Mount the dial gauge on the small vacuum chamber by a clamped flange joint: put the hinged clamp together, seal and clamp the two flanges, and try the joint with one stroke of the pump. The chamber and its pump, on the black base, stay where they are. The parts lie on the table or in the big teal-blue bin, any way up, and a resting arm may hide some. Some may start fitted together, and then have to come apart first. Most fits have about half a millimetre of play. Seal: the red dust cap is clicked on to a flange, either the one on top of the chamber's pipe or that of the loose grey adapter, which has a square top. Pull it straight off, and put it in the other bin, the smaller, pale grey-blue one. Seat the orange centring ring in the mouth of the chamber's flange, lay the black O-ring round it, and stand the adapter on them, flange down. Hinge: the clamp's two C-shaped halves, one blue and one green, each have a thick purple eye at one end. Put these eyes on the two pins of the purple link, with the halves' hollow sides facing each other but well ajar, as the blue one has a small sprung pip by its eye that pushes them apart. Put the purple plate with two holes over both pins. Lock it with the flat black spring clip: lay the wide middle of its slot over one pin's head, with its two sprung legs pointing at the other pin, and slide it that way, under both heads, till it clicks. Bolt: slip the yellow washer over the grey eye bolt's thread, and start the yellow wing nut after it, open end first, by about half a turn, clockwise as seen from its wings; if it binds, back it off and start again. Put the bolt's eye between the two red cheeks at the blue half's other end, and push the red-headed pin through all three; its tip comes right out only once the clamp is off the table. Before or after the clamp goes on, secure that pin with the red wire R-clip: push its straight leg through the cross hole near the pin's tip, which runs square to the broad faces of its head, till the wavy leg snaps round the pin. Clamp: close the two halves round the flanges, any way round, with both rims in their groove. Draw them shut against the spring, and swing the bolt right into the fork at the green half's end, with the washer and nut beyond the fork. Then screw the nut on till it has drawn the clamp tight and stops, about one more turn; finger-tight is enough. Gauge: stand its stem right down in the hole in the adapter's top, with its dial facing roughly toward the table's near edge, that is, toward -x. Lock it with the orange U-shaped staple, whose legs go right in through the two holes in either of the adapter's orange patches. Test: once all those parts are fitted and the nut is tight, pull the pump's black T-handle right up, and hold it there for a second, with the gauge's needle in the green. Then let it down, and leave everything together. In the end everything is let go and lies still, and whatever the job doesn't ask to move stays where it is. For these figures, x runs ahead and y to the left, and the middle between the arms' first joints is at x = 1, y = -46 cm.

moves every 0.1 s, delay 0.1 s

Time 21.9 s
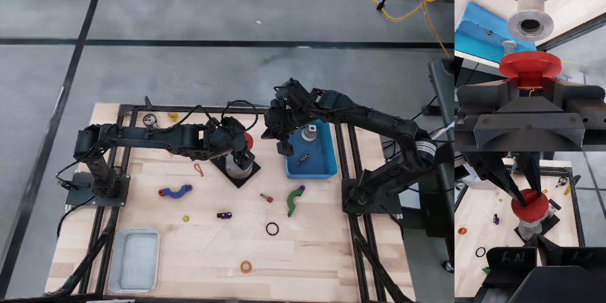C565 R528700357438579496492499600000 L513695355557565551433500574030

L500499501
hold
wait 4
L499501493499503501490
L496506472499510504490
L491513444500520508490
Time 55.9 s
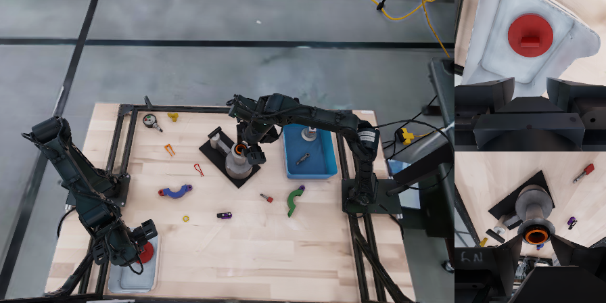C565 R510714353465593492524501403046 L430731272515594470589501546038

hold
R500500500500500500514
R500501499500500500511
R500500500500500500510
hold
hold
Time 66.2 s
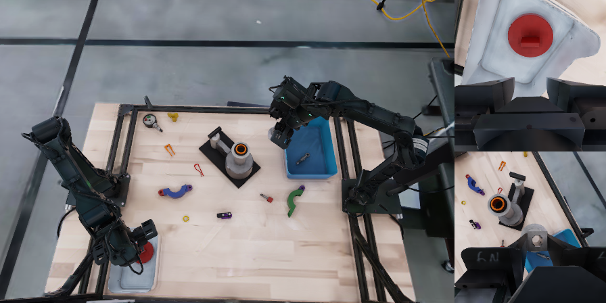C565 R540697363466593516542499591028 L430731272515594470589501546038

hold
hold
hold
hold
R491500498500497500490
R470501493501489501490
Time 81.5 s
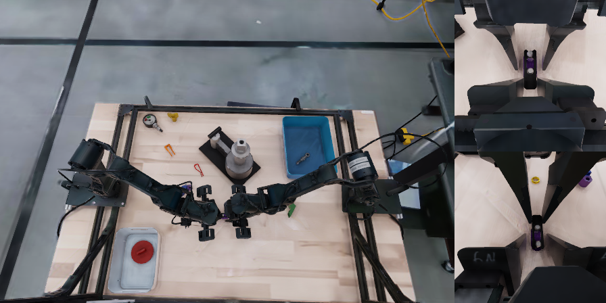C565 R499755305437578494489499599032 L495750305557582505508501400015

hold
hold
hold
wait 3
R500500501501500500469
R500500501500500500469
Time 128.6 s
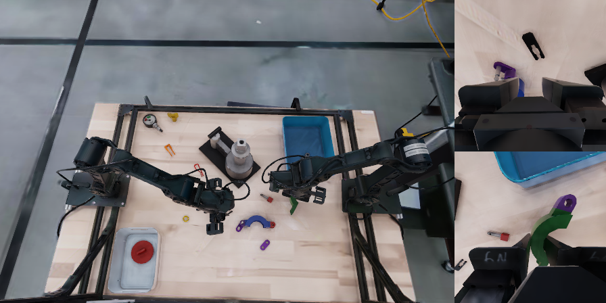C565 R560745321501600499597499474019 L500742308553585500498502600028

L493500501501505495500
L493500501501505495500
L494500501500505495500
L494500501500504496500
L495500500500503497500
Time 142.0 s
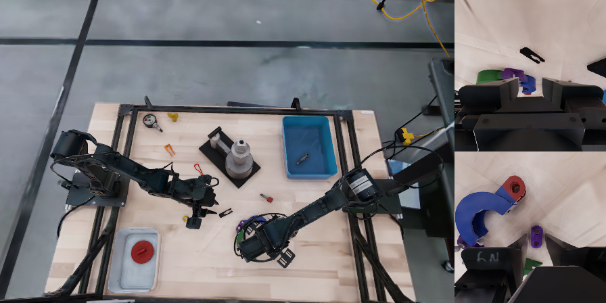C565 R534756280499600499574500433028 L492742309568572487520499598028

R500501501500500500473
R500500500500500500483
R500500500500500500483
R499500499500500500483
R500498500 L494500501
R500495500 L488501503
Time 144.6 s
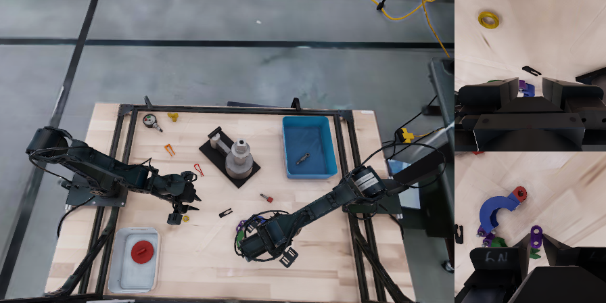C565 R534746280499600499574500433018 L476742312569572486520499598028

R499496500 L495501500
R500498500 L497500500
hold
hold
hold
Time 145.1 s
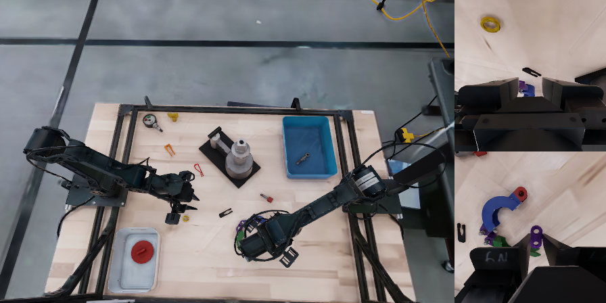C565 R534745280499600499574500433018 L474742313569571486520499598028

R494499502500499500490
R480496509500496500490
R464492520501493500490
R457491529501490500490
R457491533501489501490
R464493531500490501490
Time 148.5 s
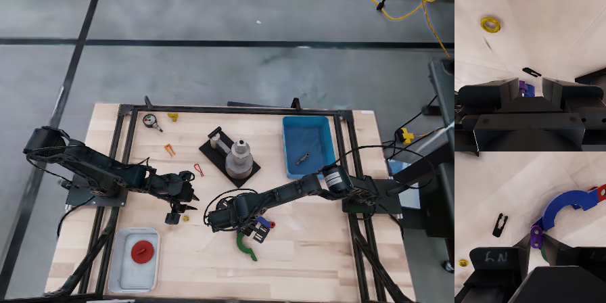C565 R512751296499600499584501446019 L474742313569572486520499598028

R501503500
hold
hold
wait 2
R500500500500501500514
R499500501500501500507
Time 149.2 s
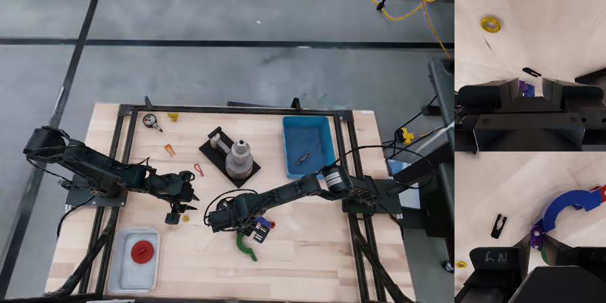C565 R512752296499600499584500446019 L474742313569572486520499598028

R500500500500500500505
hold
hold
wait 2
R499495500 L495497500
R499490500 L490494502
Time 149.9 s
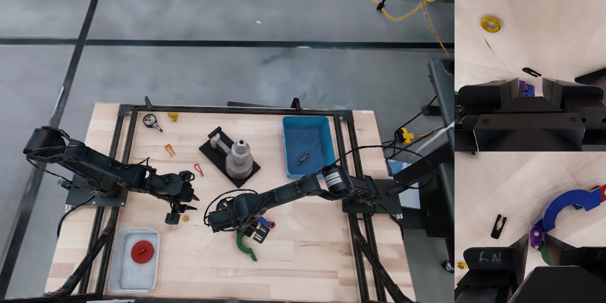C565 R512751295499600499584501446025 L474742313569571486520499598028

R500488501 L488493502
R500488501 L488492502
R500488500500501500500 L488492502
R499487500 L488492502
R500488500 L488492502
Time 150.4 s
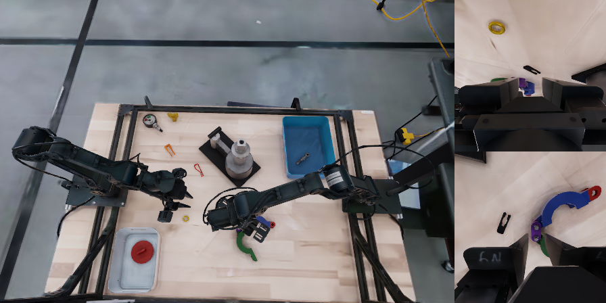C565 R512745296499600499584501445025 L468737314569571486520499598028

R500492500 L492494502
R498497502499502501500 L491494501
R495499503499504501500 L490492502
R494501504499505501500 L488492502
R494500503498505501500 L488492502
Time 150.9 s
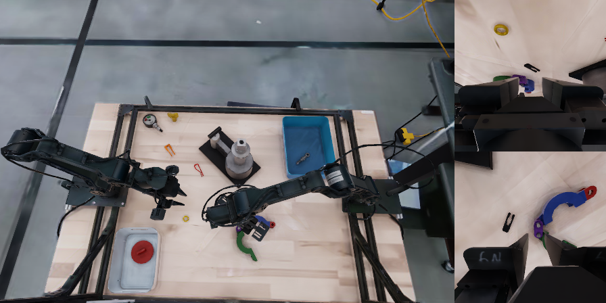C565 R510743297497600499581502441025 L463734315569571487520499598028

R495501503498505501500 L488492502
R494501503499505501500 L488492502
R494501503499504501500 L488491502
R496500503499503501500 L492493501
R493502504498505502500 L497497500
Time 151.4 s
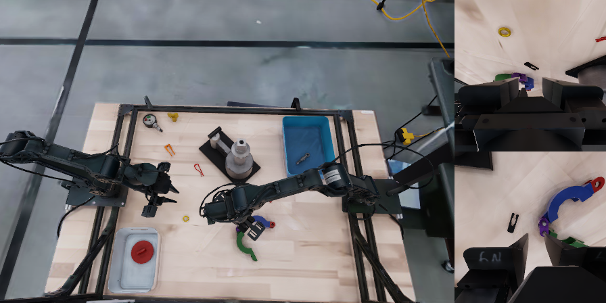C565 R508743299495600497576502436025 L457730316568572487520499598028

R490504505498508502500
R488504506498509502500
R490503506498508502500
R491503505497507502500
R492503504498506502500
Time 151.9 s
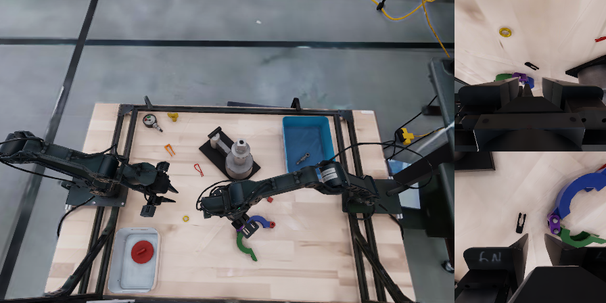C565 R503745301491599494567502426025 L457730316569571486520499598028

R492503505498506501500
R493502504499505501500
R494502503499505501500
R494502503499504501500
R495502503499504501500
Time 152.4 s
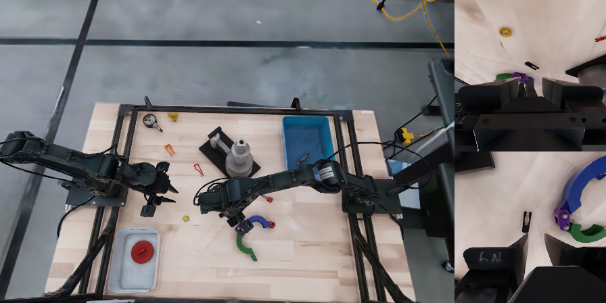C565 R499746303488599493560502420025 L457730316569571486520499598028

R496502503499503501500
R496502502499503501500
R496502502499503501500
R496501502499503501500
R497502503499503501500
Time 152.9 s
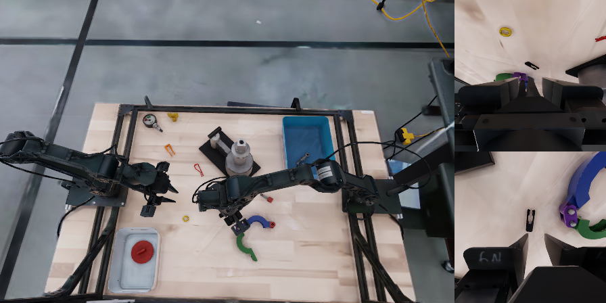C565 R498746304486599493556502417025 L457730316569571486520499598028

R496502502499503501500
R496502502499503501500
R496501502499503501500
R496502502499504500500
R496502502499503500500
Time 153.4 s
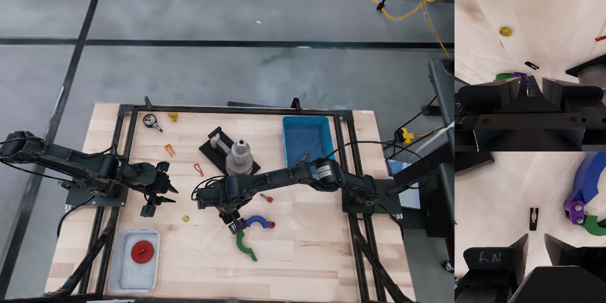C565 R495747306484598492551502414025 L457730316569571486520499598028

R496501502499503501500
R498501501
hold
hold
hold
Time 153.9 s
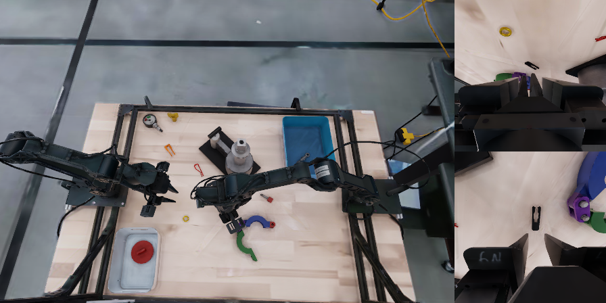C565 R494748306483598492548501413025 L457730316569571486520499598028

R500503500
R500506500
R500508500
R499507500
R499506500
R500507500
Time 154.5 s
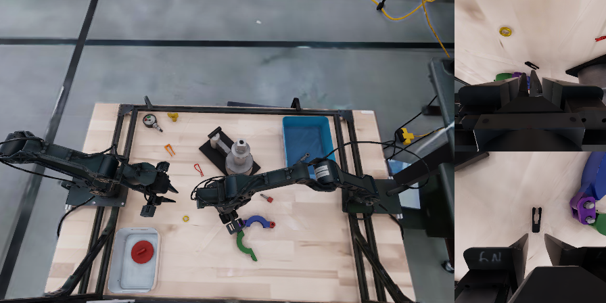C565 R494750306483598492548501413025 L457730316569571486520499598028

R500507500
R500506500
R500504500
R500504500
R500505500
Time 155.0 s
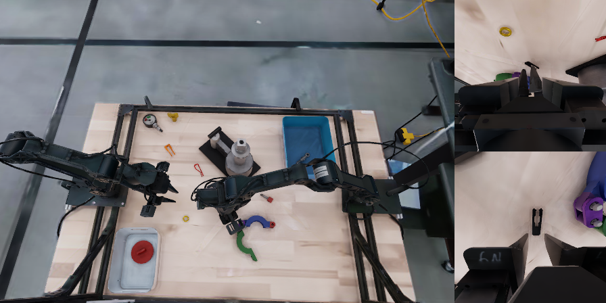C565 R494753306483598492548501413025 L457730316569571486520499598028

R500506500500500499500
R500506500
R499505499
R500505499
R500505499
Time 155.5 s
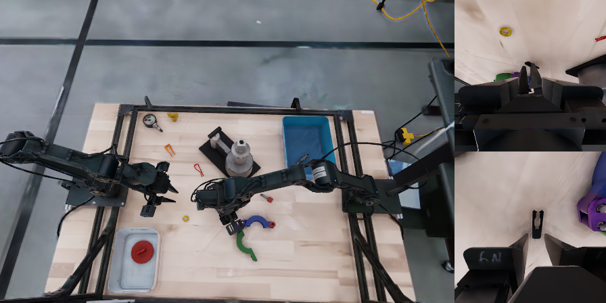C565 R494755306483598492549501413025 L457730316569571486520499598028

R500504500
hold
hold
hold
R500501500499500500475
R500501500499500500475
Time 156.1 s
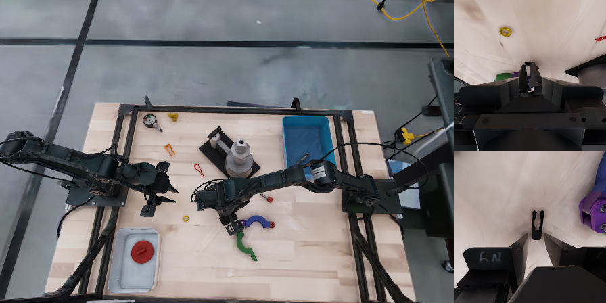C565 R494756306483598491549501413015 L457730316569571486520499598028

R501501500500500499486
R501501501500500499486
R500500500500500500486
R501495500
R501488500
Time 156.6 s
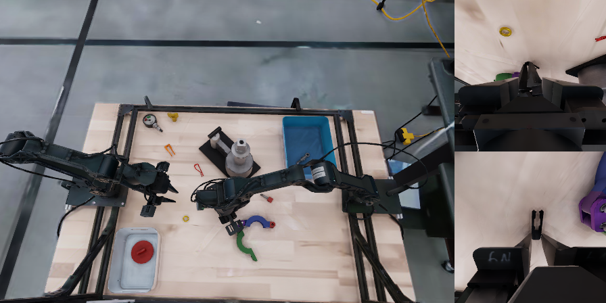C565 R494756306484598491549500413015 L457730316569571486520499598028

R500485500
R500483500
R501489500
R501489500
R500487501
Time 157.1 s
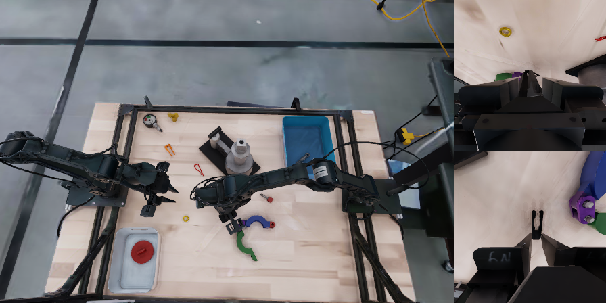C565 R494750306484598491549500413015 L457730316569571486520499598027

R500484501
R500484500
R500484500
R501485500
R501486500
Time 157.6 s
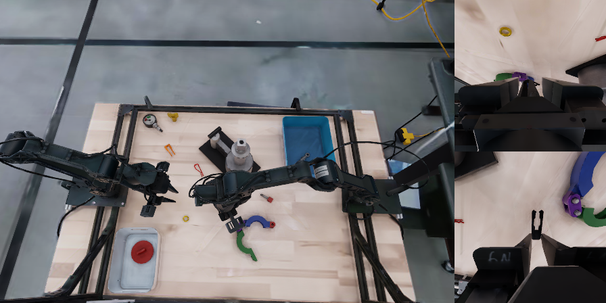C565 R494742306484598491549500413015 L457730316569571486520499598027

R501492500504480502490
R500497500508459504490
R500499500510448505490
R500500500510448505490
R501500500510449505490
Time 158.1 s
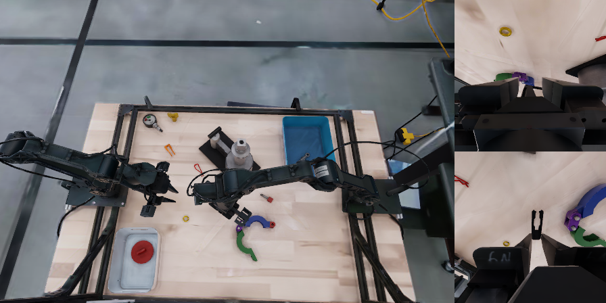C565 R495740305484598491590511458015 L457730316569571486520499598027

R501501500510449505490
R500500500510449505490
R500499500510449505490
R500500499510448504490
R501500500510449504490
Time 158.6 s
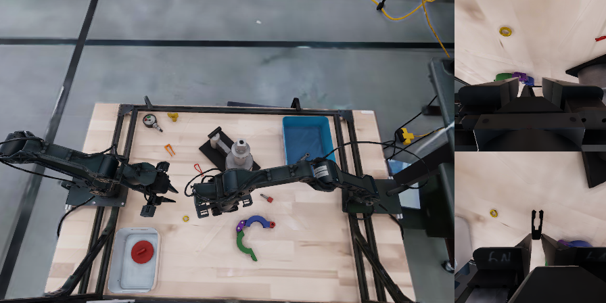C565 R495740305485598490590518539015 L457730316569571486520499598027

R500500500510449505490
R500500501510449505490
R500499500509449505490
R500499500509449505490
R500500500510448505490
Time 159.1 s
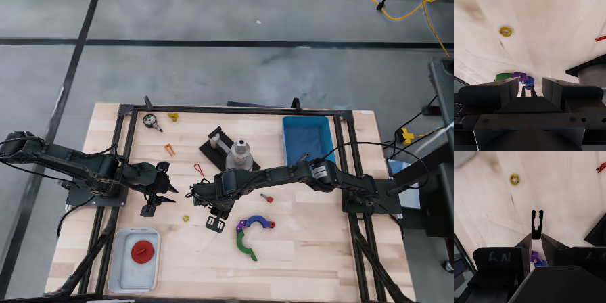C565 R496740306486599491514511598015 L457730316569571486520499598027

R501500500510448505490
R501500500510449505490
R500499500510449505490
R500499500506469503490
R499499500502490501490
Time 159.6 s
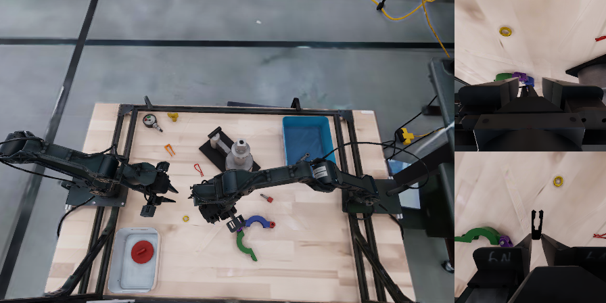C565 R495740307486599492436497576015 L457730316569571486520499598027

hold
hold
hold
hold
R515506497505495496490
R546516494515483486490
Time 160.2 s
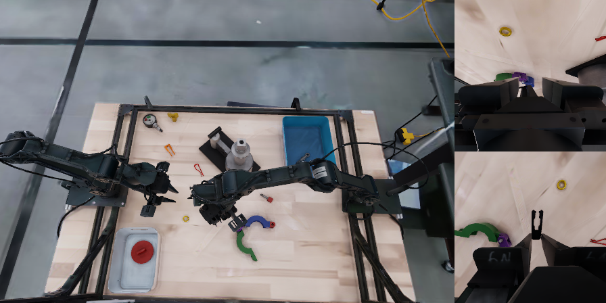C565 R497741306487599493436497577015 L457730316569571486520499598027

R571522494522472477490
R562515498519474480490
R529505501509488491490
R505500501502498499490
hold
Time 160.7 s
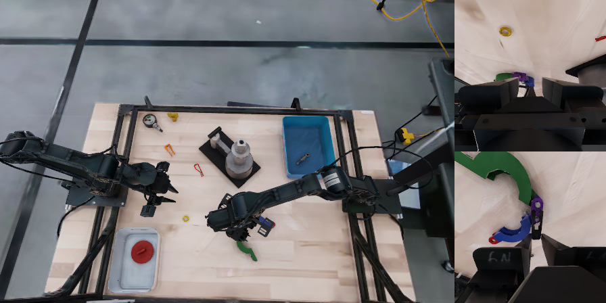C565 R519746305510598516415500553015 L457730316569571486520499598027

hold
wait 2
R500502500
R501504501
R500505501
R500505501501500499490
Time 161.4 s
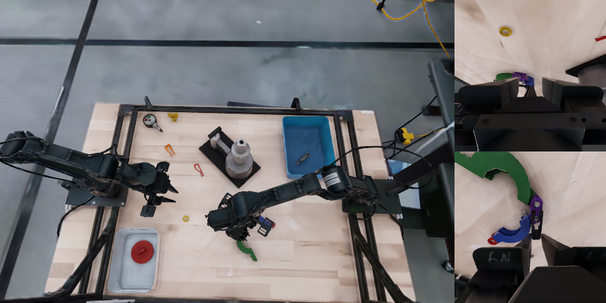C565 R519747305510598516415500553015 L457730316569571486520499598027

R500504499
R501505500
R501505500
R501504500
R499504499
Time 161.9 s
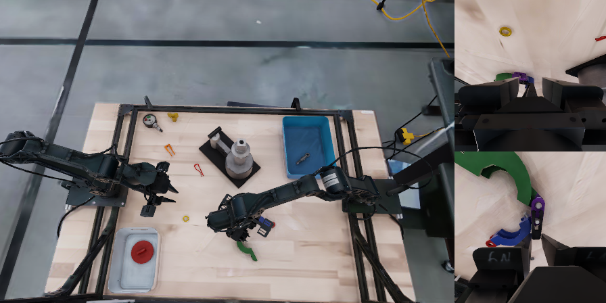C565 R519749305511598516415500553015 L457730316569571486520499598027

R499505500
R500505500
R500502501
R501501501
hold
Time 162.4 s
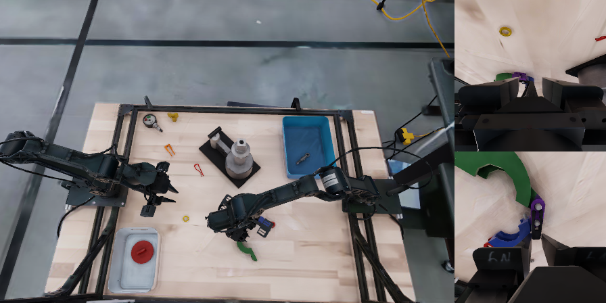C565 R519750305510598516415500553015 L457730316569571486520499598027

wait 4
R499500499
R498500497
R498500497
R498500497
R498500498
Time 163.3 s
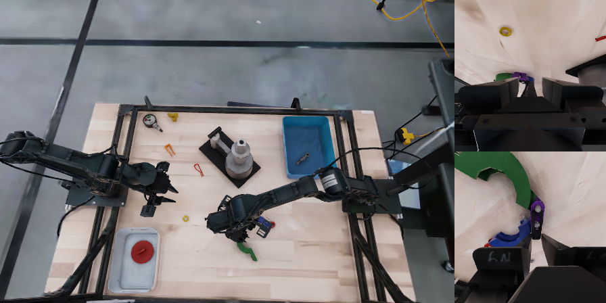C565 R518750305510598516415500553015 L457730316569571486520499598027

hold
hold
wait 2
R500500500500501500514
R500500500500501500512
R500500500499500500510
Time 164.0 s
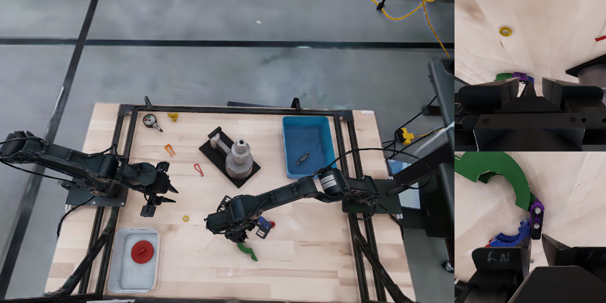C565 R518750304510598517416500554025 L457730316569571486520499598027

hold
hold
hold
R500494499500501500500
R500488499
